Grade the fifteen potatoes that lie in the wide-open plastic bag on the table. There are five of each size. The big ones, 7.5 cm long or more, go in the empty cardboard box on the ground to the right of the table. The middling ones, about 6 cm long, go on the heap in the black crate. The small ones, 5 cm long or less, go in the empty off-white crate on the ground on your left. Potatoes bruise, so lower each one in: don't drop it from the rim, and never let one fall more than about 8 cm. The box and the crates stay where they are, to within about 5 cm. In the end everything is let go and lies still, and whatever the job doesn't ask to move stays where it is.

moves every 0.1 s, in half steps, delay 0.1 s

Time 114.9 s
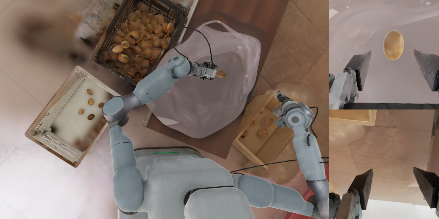C599 R707767268541582541419511558056e689685150 L620786299583556503484529406056e487739243

L530544498
L542558500
L544552498
L537542503
L525526507
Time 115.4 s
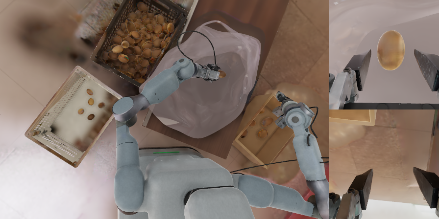C599 R707767268541582541419511558056e689685150 L630796299583556503484529406056e495741243

L517516504e517490508
L505508505500498500468e503486510
L501502504502500502468
L498498502502500500460
L496498503500500500461
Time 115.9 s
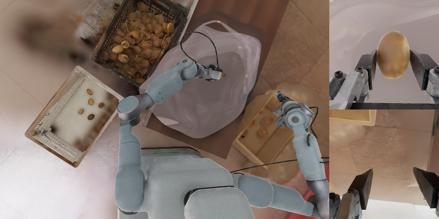C599 R707767268541582541419511558056e689685150 L633798299583556504484529406040e499740244

L496488503500500500461
L498476500500500500461
L496444503
L494420503e471466520
L491422505e471466520
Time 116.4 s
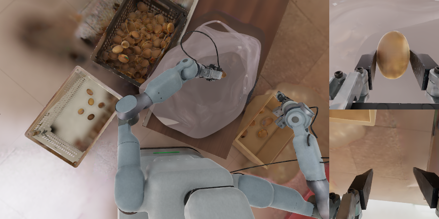C599 R707767268541582541419511558056e689685150 L632790299583556503485528405040e496738245

L488444502
L492472499
L498486500
L500492502
L500494502
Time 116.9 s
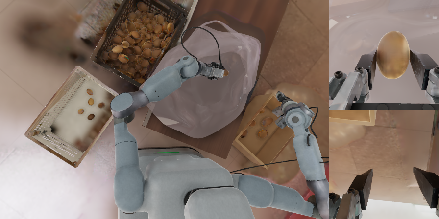C599 R707767268541582541419511558056e689685150 L630784299583556504484529406040e493734248

L500494502
L500494502
L500494502
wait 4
L487494506500500502490
L473488512501498504490
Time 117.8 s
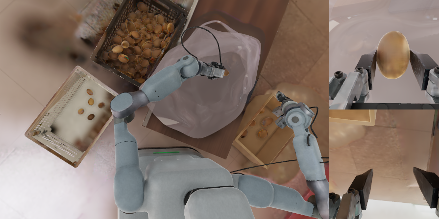C599 R707767268541582541419511558056e689685150 L629783299582557503484529406040e490733248

L444474530501494508490
L421464538502492512490
L398462553504490516490
L389466554505488518490
L381476559505486520490
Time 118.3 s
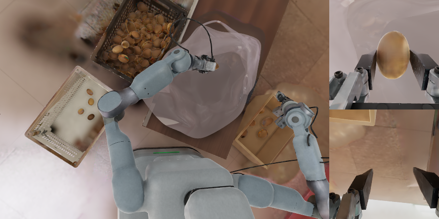C599 R707767268541582541419511558056e689685150 L607777311574566511489528405040e478726249

L379482560505484521490
L379492558505484521490
L379498556505484521490
L377504556505482521490
L377504558507482521490
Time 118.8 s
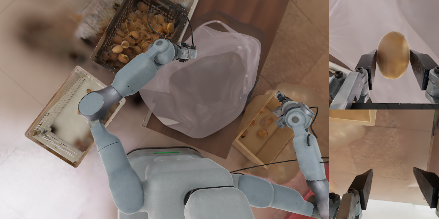C599 R707767268541582541419511558056e689685150 L575774326557578524498531405040e464716248

L377506556507482521490
L375508556507482521490
L375510556509482521490
L373514557509480521490
L371520557509480519490
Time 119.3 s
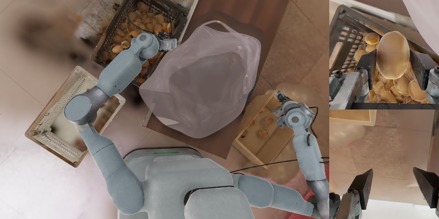C599 R707767268541582541419511558056e689685150 L543776341537585538507538408040e454710245

L371524557511480519490
L370538555511480519490
L376548550510480517490
L383570543510482515490e492532483
L388586538508482515490
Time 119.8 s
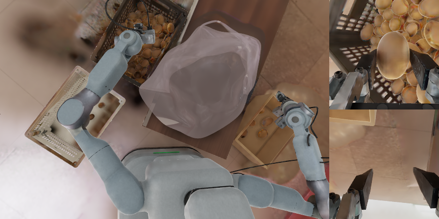C599 R707767268541582541419511558056e689685150 L511785355516584552516550415040e450710241

L413592527506484511490
L432588522508488511490
L459578510505492509490
L470570502503494506490
L482548505
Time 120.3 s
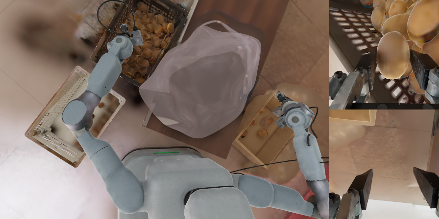C599 R707767268541582541419511558056e689685150 L496803361504581559520557420040e451718239

L486536502501496504490
L492518503
L502510498
L498506498
L498506498
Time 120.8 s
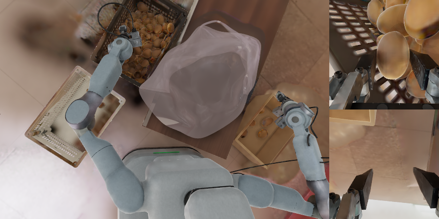C599 R707767268541582541419511558056e689685150 L494807361502581559521557421040e453721239

L500506498
L500506498
L500504498
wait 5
L500500500500500500517
L500500500500500500517
L500492500500500500514
